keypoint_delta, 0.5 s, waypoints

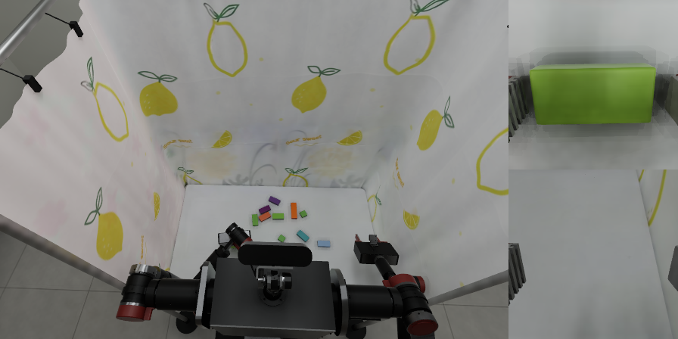R 455 1183 434, 5 63 77, 100 -1 -6, 70. L -111 1316 456, -1 99 14, 100 -1 10, 70. Camera 1337, -2 83 56, 100 2 0

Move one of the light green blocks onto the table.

R500500500499500500499500500 L499503500479501499521500502
